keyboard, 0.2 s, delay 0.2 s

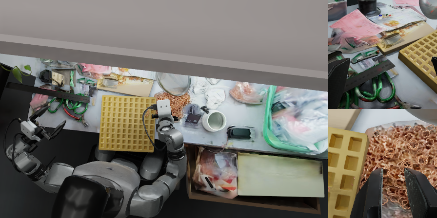R -1 951 68, -6 80 60, 99 -2 13, 21. L -407 837 33, 62 27 74, 77 -4 -63, 82. Camera 1011, 0 100 7, 100 0 0

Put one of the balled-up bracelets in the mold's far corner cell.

R> x1
